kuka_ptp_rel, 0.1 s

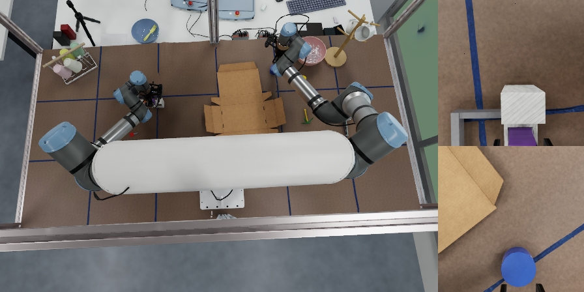R joints 63 -44 57 -79 128 -19, 748 -387 118, 0 0 -100, 81 -58 0, 34. L joints -52 -110 -88 -106 -124 46, 547 415 58, 0 0 -100, -100 10 0, 50. Camera -148 13 1628, 24 0 -97, -5 -100 -1

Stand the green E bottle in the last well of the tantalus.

R: GRIP(34.3)
L: PTP_REL {A1 -0.16, A2 0.05, A3 -0.40, A4 0.46, A5 -0.08, A6 0.15}
L: GRIP(50.0)
